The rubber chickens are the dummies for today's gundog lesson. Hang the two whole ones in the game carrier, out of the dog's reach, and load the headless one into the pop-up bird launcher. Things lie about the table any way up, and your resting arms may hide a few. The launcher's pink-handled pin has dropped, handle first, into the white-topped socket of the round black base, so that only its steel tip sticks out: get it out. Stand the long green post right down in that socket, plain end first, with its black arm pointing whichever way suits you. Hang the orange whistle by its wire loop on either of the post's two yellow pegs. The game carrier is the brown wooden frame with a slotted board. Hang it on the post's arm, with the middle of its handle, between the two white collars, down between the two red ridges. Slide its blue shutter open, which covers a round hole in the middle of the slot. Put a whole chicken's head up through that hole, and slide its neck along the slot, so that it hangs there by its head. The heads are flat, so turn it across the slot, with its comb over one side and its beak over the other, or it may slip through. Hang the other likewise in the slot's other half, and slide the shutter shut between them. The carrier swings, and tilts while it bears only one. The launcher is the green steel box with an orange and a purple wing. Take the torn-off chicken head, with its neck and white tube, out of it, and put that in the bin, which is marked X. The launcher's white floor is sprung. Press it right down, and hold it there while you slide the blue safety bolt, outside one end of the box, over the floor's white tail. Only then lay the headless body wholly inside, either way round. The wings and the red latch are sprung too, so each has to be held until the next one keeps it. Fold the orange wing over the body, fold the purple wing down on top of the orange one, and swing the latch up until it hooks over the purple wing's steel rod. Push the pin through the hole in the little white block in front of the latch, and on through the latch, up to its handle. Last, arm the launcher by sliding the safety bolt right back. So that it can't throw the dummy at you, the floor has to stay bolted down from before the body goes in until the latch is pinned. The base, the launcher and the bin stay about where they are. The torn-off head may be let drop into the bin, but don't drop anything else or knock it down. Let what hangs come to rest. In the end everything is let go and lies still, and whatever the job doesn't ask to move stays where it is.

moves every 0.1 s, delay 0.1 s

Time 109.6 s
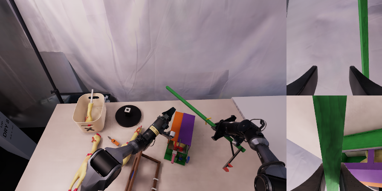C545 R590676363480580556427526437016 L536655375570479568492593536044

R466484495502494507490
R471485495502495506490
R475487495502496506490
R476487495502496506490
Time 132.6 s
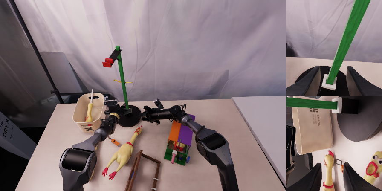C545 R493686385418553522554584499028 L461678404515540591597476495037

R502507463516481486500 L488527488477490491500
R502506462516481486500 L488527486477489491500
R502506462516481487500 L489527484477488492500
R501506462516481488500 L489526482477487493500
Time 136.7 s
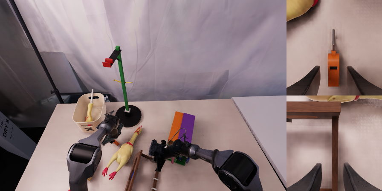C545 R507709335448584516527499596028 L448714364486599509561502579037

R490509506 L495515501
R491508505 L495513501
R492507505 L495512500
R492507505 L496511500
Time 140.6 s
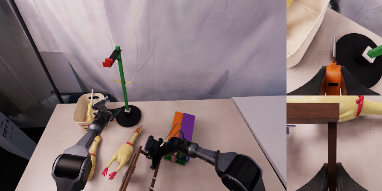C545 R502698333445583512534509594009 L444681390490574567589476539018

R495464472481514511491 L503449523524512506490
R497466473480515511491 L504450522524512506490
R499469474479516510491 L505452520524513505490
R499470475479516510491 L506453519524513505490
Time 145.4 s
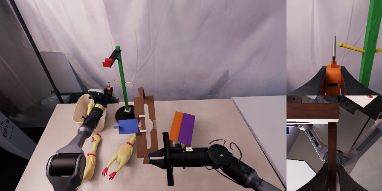C545 R498629302403523505508551414009 L448644408523498597597499477018

hold
hold
hold
L502501509
L504503517
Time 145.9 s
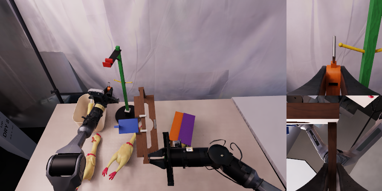C545 R498629302403523505508551415009 L448643408523497597597499477018

L505505522
L505510522
L506510519
L507509512
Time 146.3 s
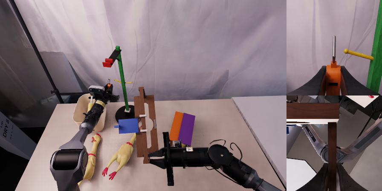C545 R498629302403523505508551415009 L448644415522496598598500478018

L506507510
L506507509
L506507510
L507508510
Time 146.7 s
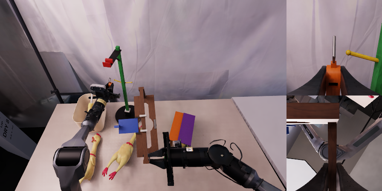C545 R498629302403523505508551415009 L449644418522496598598500478018

L507508511
L507508510499500500490
L506507507
L505507504
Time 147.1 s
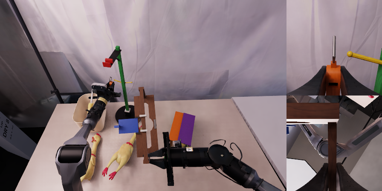C545 R498629302403523505508551415009 L450645420522497598598500478018

L504506502
L503505502
L503505502
L503505502
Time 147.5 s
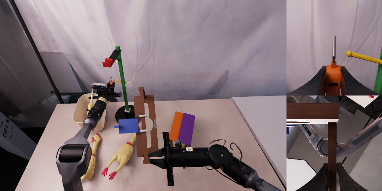C545 R498629302403523505508551415009 L450645421522497598598501478018

L502504502
L502503501
hold
hold
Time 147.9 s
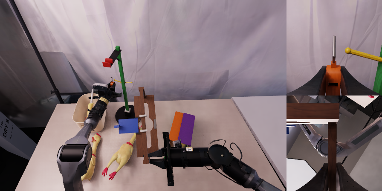C545 R498629302403523505508551415009 L450646421522497598598500478018

hold
hold
L503500499
L506499498
L509500497
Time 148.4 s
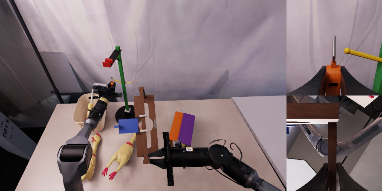C545 R498629302403523505508551415009 L451646421522497598598500478018

L510500496
L510500496
L509500496
L507500496
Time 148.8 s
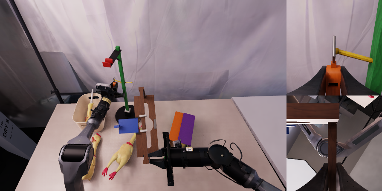C545 R498629302403523505508551415009 L455646421522497598598500478018

L506499495
L506499495
L506499495
L504498496
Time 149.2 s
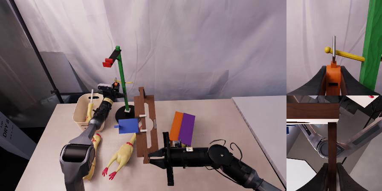C545 R498629302403523505508551415009 L457646420522497598598500478017

L502498496
L500498497
L499498497
L499498497
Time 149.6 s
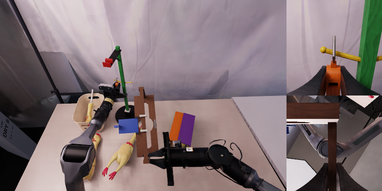C545 R498629302403523505508551415009 L458646420522497598598500478017

L499498497
L500499497
hold
hold
hold
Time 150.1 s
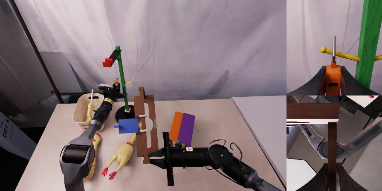C545 R498629302403523505508551415009 L458646419522498598598500478017

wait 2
L500503500
L500507500
L500506501500500499514
L501504501501500499511
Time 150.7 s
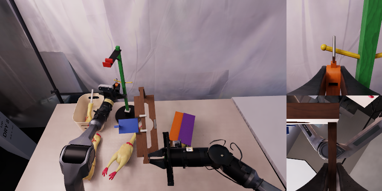C545 R498629302403523505508551415009 L457647419521498598598500479019

L501503501500500499508
L501504501
L501505501
L501505501
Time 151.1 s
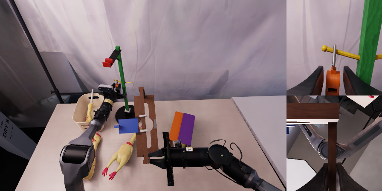C545 R498629302403523505508551415009 L457647419521497598598499479028

L501505501
L501505501
L501504501
hold
L497501489
L494501478
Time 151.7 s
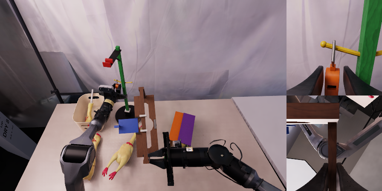C545 R498629302403523505508551415009 L458649419521498598598499478028

L492495469502500502500
L490485466505500504500
L493467469509501510512
L496454473513501515512
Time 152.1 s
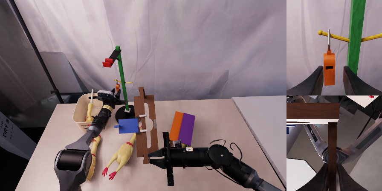C545 R498629302403523505508551415009 L457648408523498597597502477034

L499446475516502519506
L502445474517502520500
L502447472517501520500
L502448470517500520500
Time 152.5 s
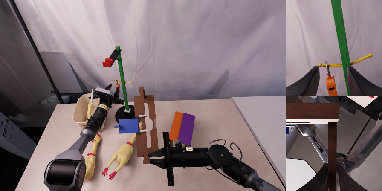C545 R498629302403523505508551415009 L458631400527486595594526477039

L502449468517500520500
L502450466517500520500
L503452464517500519500
L503454462518500519500
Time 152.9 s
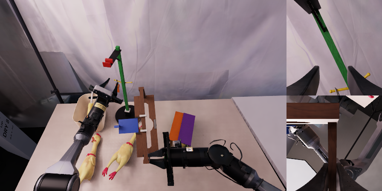C545 R498629302403523505508551415009 L460614390532475591585550483039

L504457460518499519500
L505459459518499518500
L506462458518499518500
L507465457518499518500
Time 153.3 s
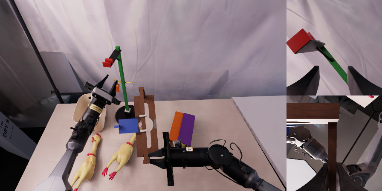C545 R498629302403523505508551415009 L463600377539465585573568495039

L507470458517499518500
L508474460517499517500
L505482471512499513500
L506486470512498513500
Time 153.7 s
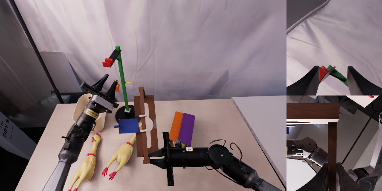C545 R498629302403523505508551415009 L467590364546458578559580508039

L508487467513498514500
L506489473511498512500
L509490470512499513500
L512492466513500515500
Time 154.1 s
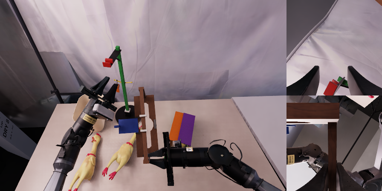C545 R498629302403523505508551415009 L469587355551455573548586519039

L515496461515500518500
L518498459517501519500
L520504461517501519500
L521508462516501519500
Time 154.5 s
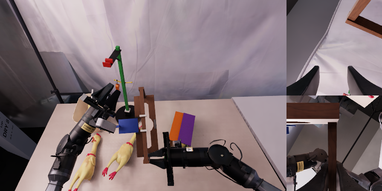C545 R498629302403523505508551415009 L475586342562455564531589534039

L521513465514502519500
L519514470512503517500
L516514476510503514500
L513513482508502511500
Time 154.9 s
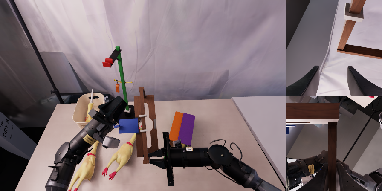C545 R498629302403523505508551415009 L482589332571459556516588544039

L511512486506502509500
L508510488505502507500
L507509490504501506500
L505507492503501505500
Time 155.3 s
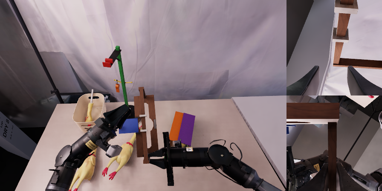C545 R498629302403523505508551415009 L486593327578462551509586550039

L504506493503501505500
L504506494503501504500
L504506494503500504500
L503505495502500504500
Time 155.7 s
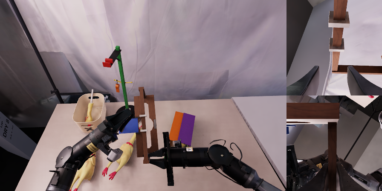C545 R498629302403523505508551415009 L488595325580464548507585552039

L502503496501500503500
L500502498
hold
hold
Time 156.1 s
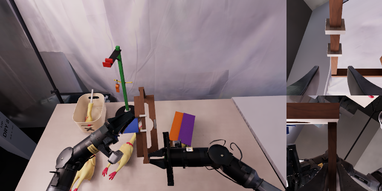C545 R498629302403523505508551415009 L489596324581466547505585553039

hold
hold
hold
hold
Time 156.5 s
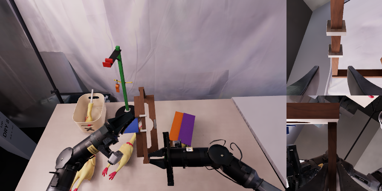C545 R498629302403523505508551415009 L489596324582466547505585553039

hold
L499500502
L500500502
L507496508500498499500
L514493512500497498500
